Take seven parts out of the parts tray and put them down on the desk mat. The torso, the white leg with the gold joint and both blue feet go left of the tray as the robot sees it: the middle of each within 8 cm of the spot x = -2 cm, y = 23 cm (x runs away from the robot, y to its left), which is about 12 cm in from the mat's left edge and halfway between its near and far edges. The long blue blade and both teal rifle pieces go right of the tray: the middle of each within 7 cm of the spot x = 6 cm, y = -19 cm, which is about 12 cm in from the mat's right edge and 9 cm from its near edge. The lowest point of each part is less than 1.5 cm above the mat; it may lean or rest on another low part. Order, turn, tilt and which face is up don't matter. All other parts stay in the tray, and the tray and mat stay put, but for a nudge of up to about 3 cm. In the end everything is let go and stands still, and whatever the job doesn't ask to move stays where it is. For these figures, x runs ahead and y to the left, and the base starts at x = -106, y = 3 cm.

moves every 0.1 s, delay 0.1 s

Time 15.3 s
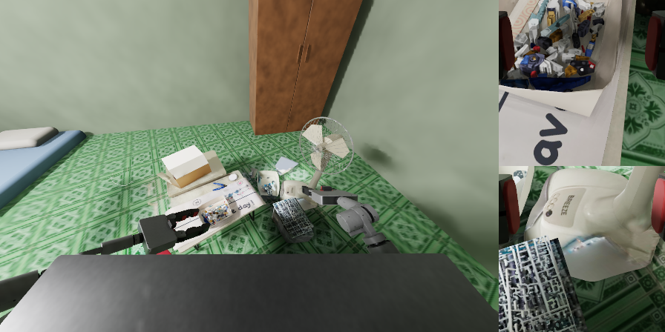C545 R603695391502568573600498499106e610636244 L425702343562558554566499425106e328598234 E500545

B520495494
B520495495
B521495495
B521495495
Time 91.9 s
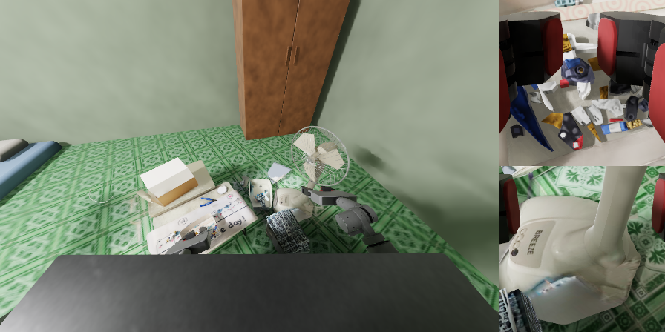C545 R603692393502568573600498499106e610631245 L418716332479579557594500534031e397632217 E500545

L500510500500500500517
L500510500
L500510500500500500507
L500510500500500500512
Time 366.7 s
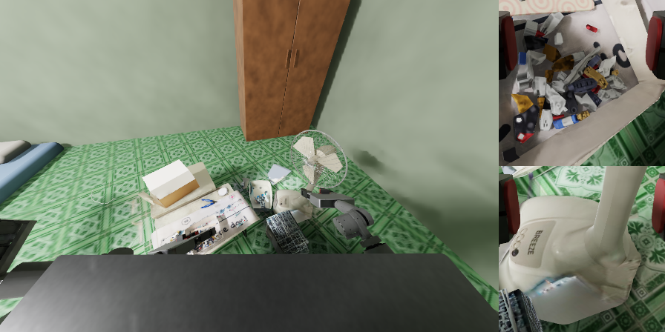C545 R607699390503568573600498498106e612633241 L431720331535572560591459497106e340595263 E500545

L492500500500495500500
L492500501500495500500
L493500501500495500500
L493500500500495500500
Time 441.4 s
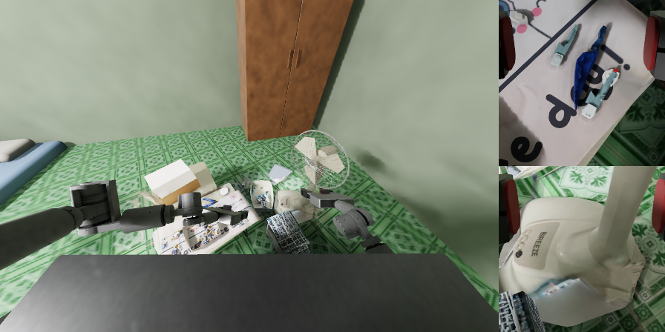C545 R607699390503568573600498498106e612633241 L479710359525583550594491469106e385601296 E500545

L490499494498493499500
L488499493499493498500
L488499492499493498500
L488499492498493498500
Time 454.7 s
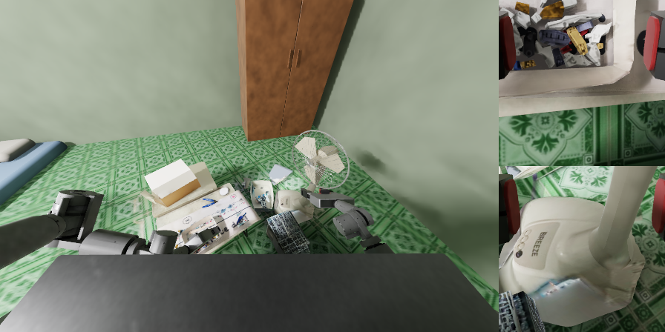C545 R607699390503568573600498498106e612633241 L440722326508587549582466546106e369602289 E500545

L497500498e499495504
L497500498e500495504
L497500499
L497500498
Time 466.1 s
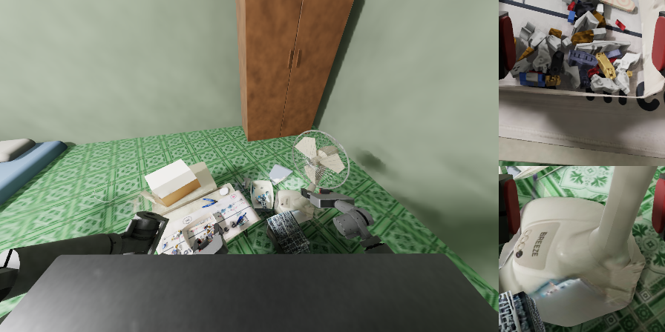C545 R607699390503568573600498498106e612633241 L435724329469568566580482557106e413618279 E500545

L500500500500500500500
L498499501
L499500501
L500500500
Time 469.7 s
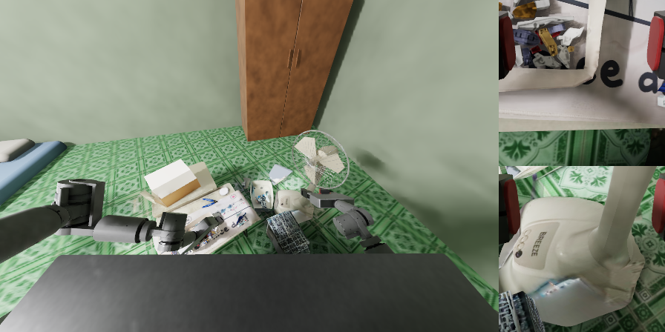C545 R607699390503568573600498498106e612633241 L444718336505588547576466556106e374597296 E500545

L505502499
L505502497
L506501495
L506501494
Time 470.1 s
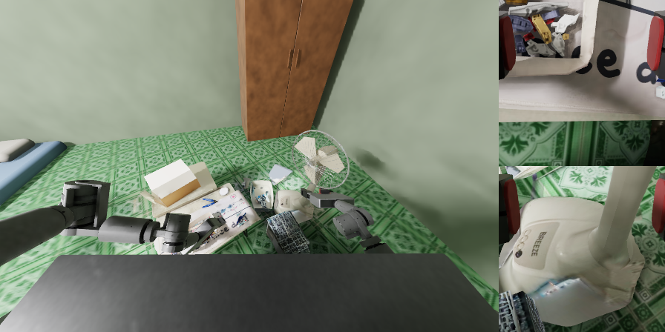C545 R607699390503568573600498498106e612633241 L447719335505589546576466556106e377599296 E500545

L503501496
L503500497
L504500496
L504500496
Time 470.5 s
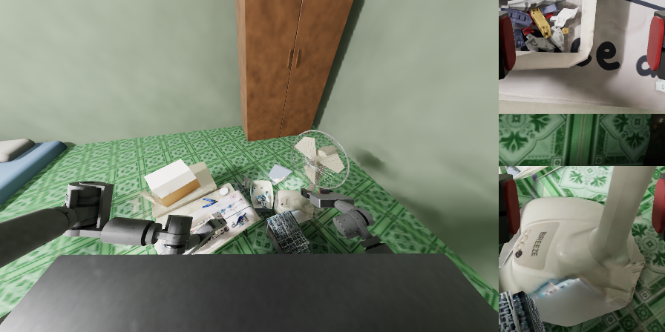C545 R607699390503568573600498498106e612633241 L448719334505589546576466556106e379600295 E500545

L503500496
L503500497
L504500497
L503500497
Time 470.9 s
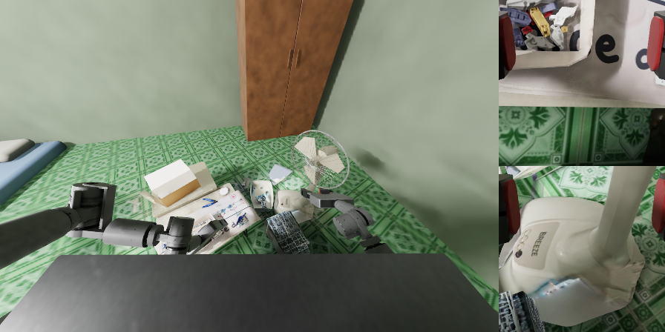C545 R607699390503568573600498498106e612633241 L450719332505589546576466556106e380601295 E500545

L502500497
L502500498
L503500498
L503500498
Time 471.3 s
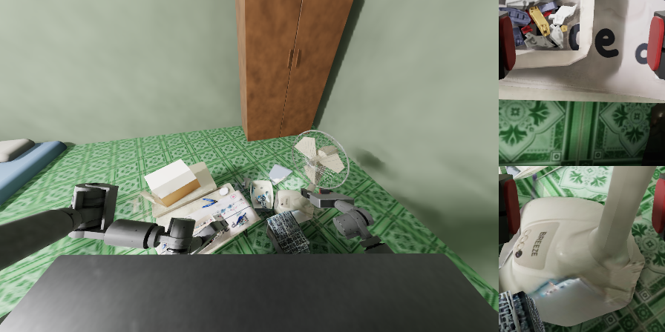C545 R607699390503568573600498498106e612633241 L451719331505589546576466556106e381601295 E500545

L502500498
L501500498
L502500498
L502501498
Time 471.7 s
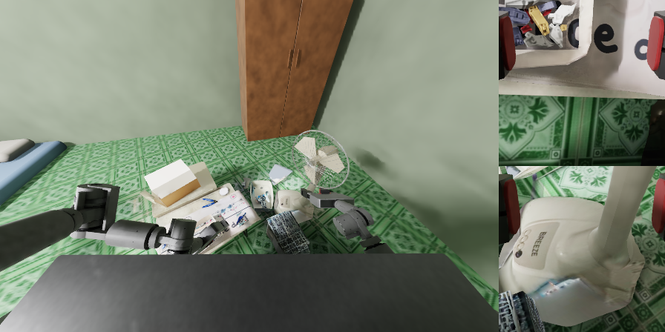C545 R607699390503568573600498498106e612633241 L452719330505589546576466556106e382602295 E500545

L501501498
L501500499
L499499500
L498499502
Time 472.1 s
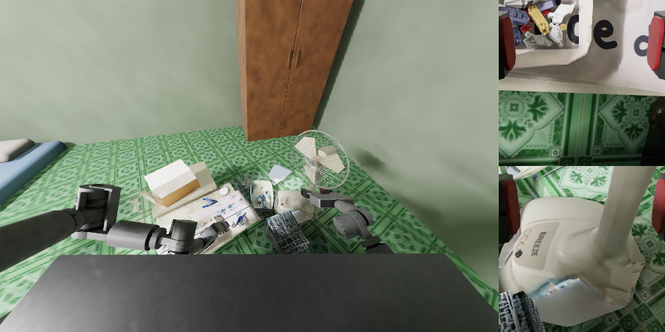C545 R607699390503568573600498498106e612633241 L452719330506589546576466556106e383602295 E500545

L498499502
hold
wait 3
L496501499
L492502499500499500500
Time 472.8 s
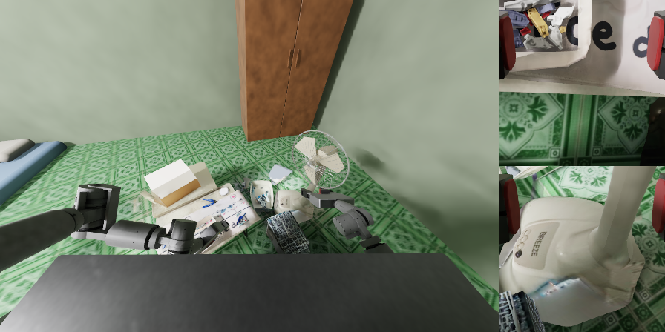C545 R607699390503568573600498498106e612633241 L452719330505588546576466556106e382602295 E500545

L491502500500498499500
L493502500500498499500
L494501500
L495501499500498500500
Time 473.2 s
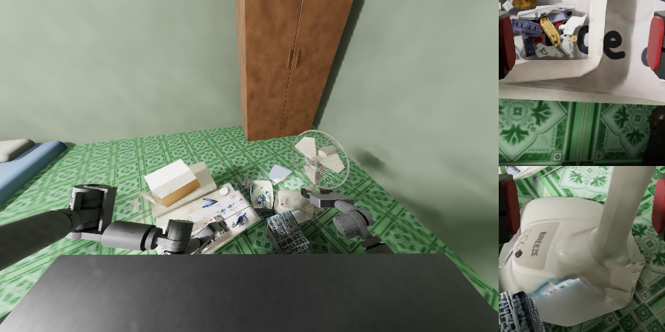C545 R607699390503568573600498498106e612633241 L448720330505589546574466558106e380602294 E500545

L495502498
L495502498500498500500
L495502498
L496501499500498500500
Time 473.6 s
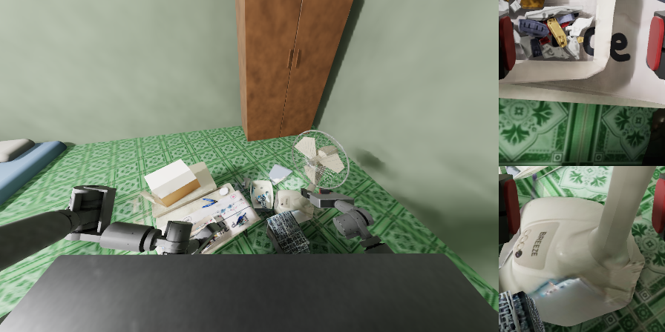C545 R607699390503568573600498498106e612633241 L447720329504589546573465559106e379602294 E500545

L496501499
L497501499500499500500
L498501499
L498502499499499500500
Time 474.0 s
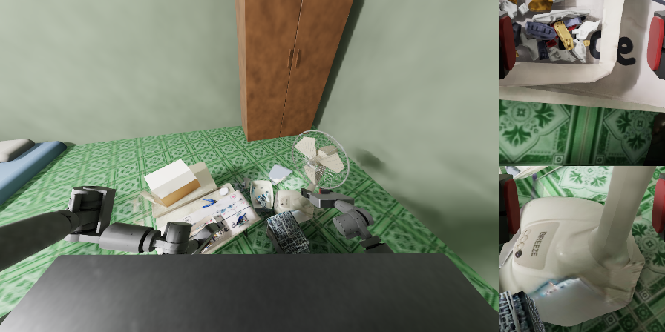C545 R607699390503568573600498498106e612633241 L446721329503589546572466561106e379603293 E500545

L498503498
L499503498
L499502498
L500501498
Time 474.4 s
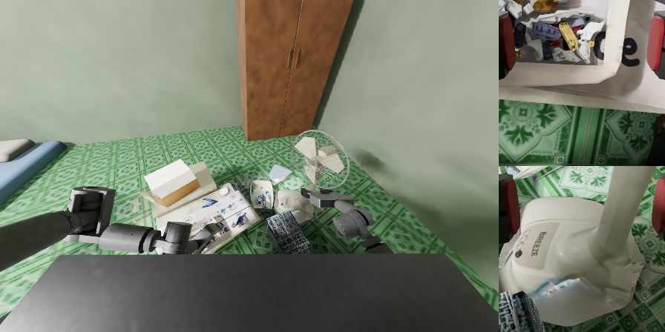C545 R607699390503568573600498498106e612633241 L445722328503589546571466561106e378603293 E500545

L502501497
L502501498
L501501498
L501500497
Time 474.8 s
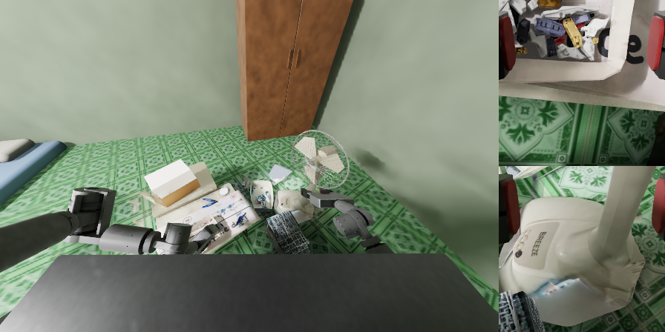C545 R607699390503568573600498498106e612633241 L445722327503589546571466562106e378603292 E500545

L501500498
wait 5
L500501500
L500502500
L500502500
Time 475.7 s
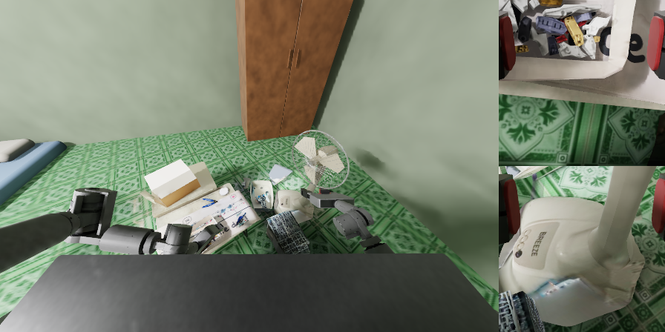C545 R607699390503568573600498498106e612633241 L445722327502589546571466562106e379604292 E500545

L499502501
hold
hold
L498501501
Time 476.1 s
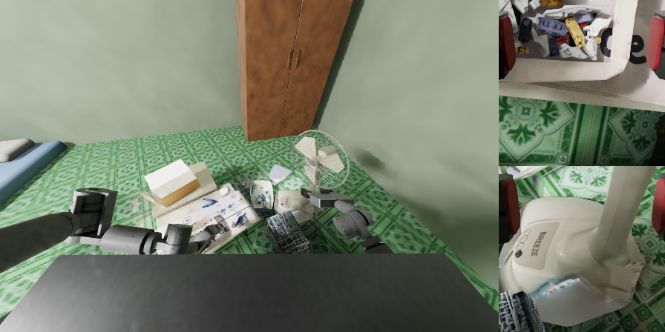C545 R607699390503568573600498498106e612633241 L445723327502589546571466562106e379604292 E500545

L498501502
L499500502
L498500502501499501500
L497500502
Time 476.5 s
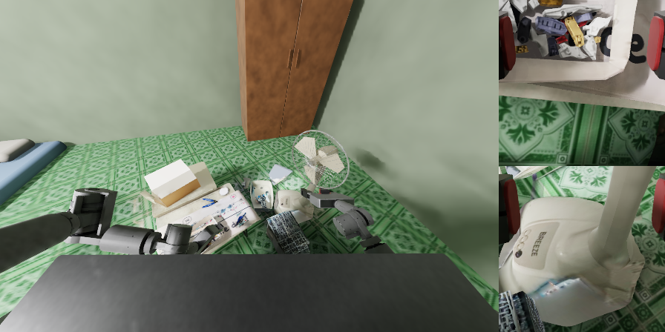C545 R607699390503568573600498498106e612633241 L445723327502589546571466562106e379604292 E500545

L497500502501499501500
L498500502502499502500
L498499502503499502500
hold
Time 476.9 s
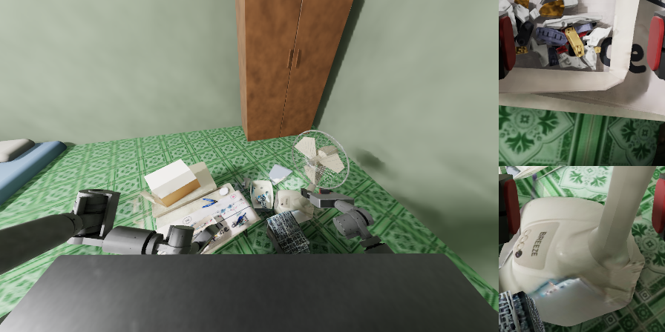C545 R607699390503568573600498498106e612633241 L443723328500588548571466562106e381605292 E500545

L499500501502499502500
L498500502503498503500
hold
L499500501501499501500
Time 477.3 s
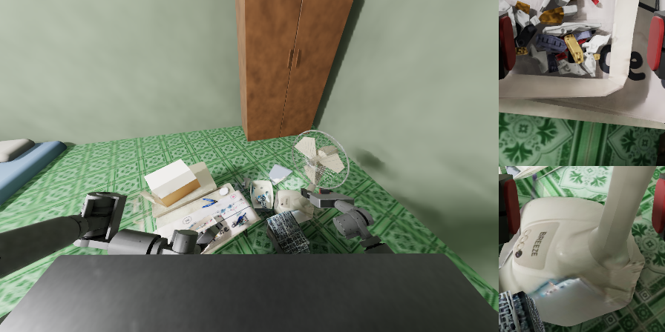C545 R607699390503568573600498498106e612633241 L443723329496586551571466562106e384607291 E500545

L498499502502499501500
hold
hold
hold
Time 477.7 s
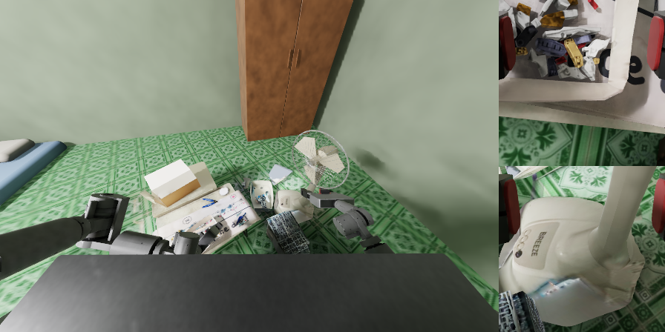C545 R607699390503568573600498498106e612633241 L442723330495585553571466562106e386608290 E500545

hold
L499500501501499502500
L498500502502499503500
L498500502503499503500
L497500502504498503500
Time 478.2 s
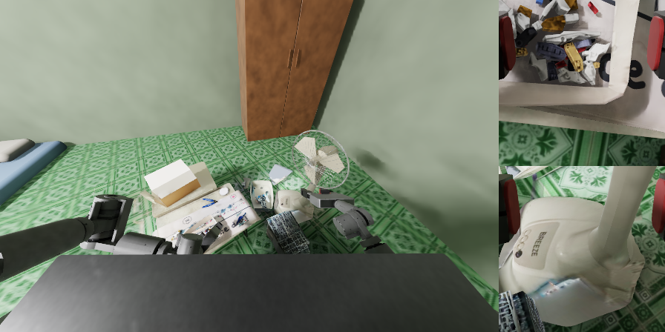C545 R607699390503568573600498498106e612633241 L442723330492584554571466562106e388610290 E500545

L499499501503498502500
L499499501503499503500
L498500502504498504500
L499500502503499502500
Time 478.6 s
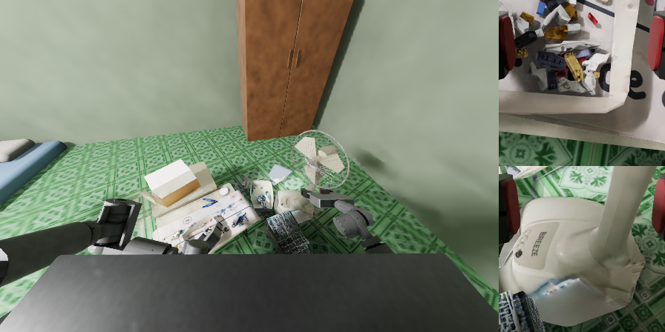C545 R607699390503568573600498498106e612633241 L441722331487580558571466562106e394613287 E500545

L498500501503499502500
L497500502504498504500
L498500501503498503500
L499500501503499502500
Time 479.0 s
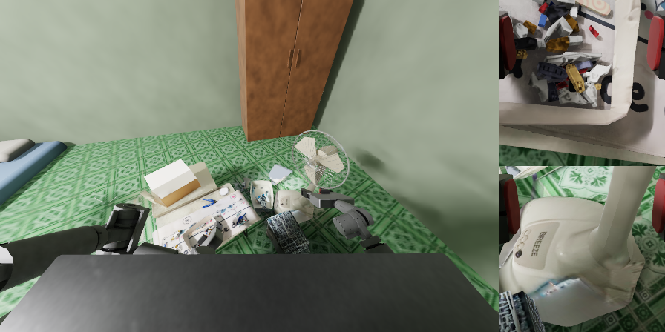C545 R607699390503568573600498498106e612633241 L439722332482576562571466562106e399615285 E500545

L498500502503499502500
hold
L500500500501499501500
L499500501502499502500
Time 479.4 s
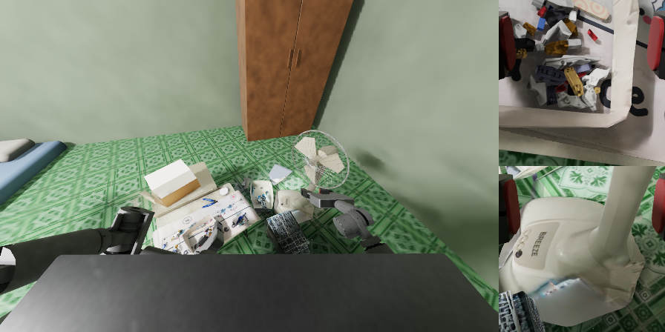C545 R607699390503568573600498498106e612633241 L439722333479574564571466562106e402617283 E500545

hold
hold
hold
hold
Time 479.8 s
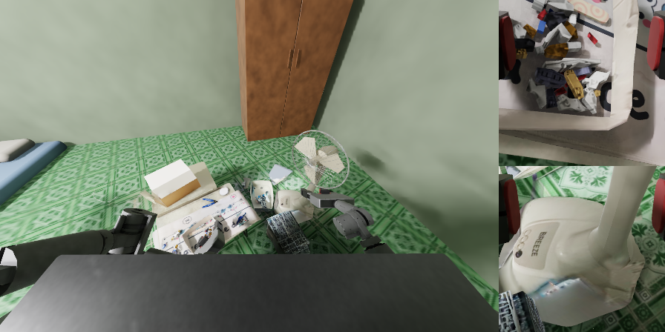C545 R607699390503568573600498498106e612633241 L439722333478573565571466562106e404618282 E500545

L501498500
L501496499
L500491500498500500500
L501487500497501500500
L497490498496502501500
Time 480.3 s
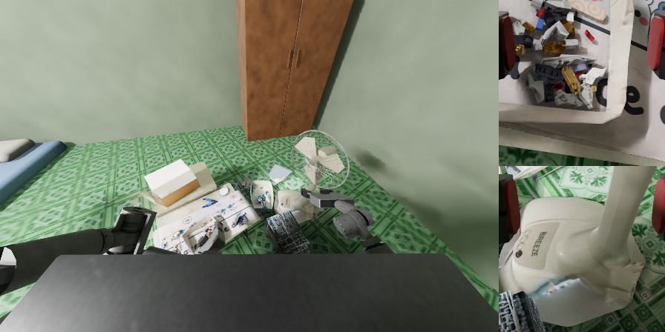C545 R607699390503568573600498498106e612633241 L440720332479574564571467562106e403616283 E500545

L489495498495502501500
L489498497495502501500
L492499498497501501500
L494498498497502501500
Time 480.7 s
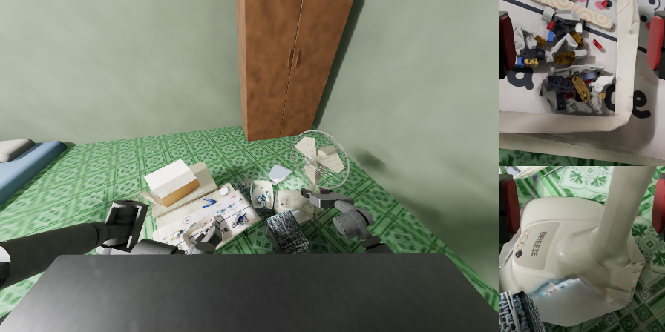C545 R607699390503568573600498498106e612633241 L436717331479577560573472562106e398613287 E500545

L494498498496502501500
L493498498496501502500
L493498498497501502500
L494498498497502501500
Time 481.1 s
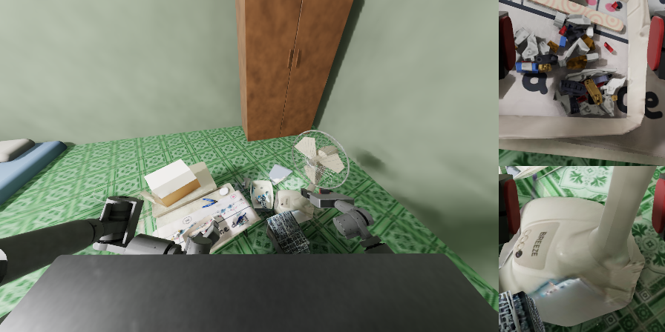C545 R607699390503568573600498498106e612633241 L434717330479580556575476562106e396611290 E500545

L496499499
L497499499499501500500
L496499498498501501500
L496499499
